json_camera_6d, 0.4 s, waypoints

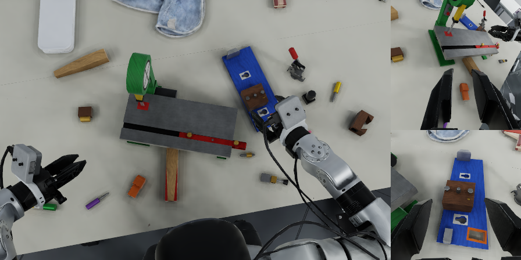R 159 -53 901, -47 -62 62, 86 -50 15, 61. L -229 61 775, 67 -49 56, 74 39 -55, 21. Camera 926, 0 -26 -97
{"right": {"position": [0.159, -0.053, 0.901], "rotation": [-0.217, -0.604, -0.767, 0.856, -0.496, 0.148], "gripper": 0.061}, "left": {"position": [-0.229, 0.061, 0.775], "rotation": [-0.052, -0.779, -0.625, 0.743, 0.388, -0.546], "gripper": 0.021}}

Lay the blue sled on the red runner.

{"right": {"position": [0.154, -0.052, 0.930], "rotation": [-0.188, -0.678, -0.710, 0.926, -0.364, 0.103], "gripper": 0.063}, "left": {"position": [-0.229, 0.061, 0.775], "rotation": [-0.054, -0.778, -0.626, 0.742, 0.388, -0.547], "gripper": 0.021}}
